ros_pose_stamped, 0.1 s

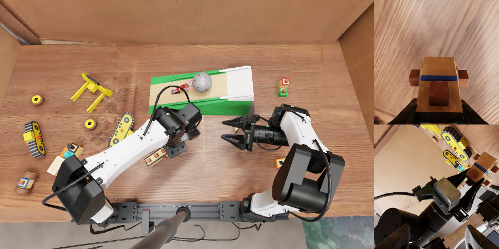R 259 -159 192, 18 97 -19, -71 -1 -70, 44. L 227 19 109, 0 4 -100, -85 -52 -2, 31. Camera 53 -33 850, 33 0 -95, -1 -100 0
right_pose: {position: {x: 0.2589, y: -0.1593, z: 0.1923}, orientation: {x: -0.684, y: 0.355, z: 0.187, w: 0.609}}
right_gripper: {position: 0.0438}
left_pose: {position: {x: 0.2269, y: 0.0192, z: 0.1089}, orientation: {x: -0.872, y: 0.490, z: 0.008, w: 0.018}}
left_gripper: {position: 0.0315}

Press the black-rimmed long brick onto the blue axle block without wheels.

right_pose: {position: {x: 0.2522, y: -0.1584, z: 0.1874}, orientation: {x: -0.688, y: 0.355, z: 0.190, w: 0.604}}
right_gripper: {position: 0.0448}
left_pose: {position: {x: 0.2565, y: -0.0070, z: 0.0992}, orientation: {x: -0.872, y: 0.490, z: -0.013, w: -0.005}}
left_gripper: {position: 0.0000}
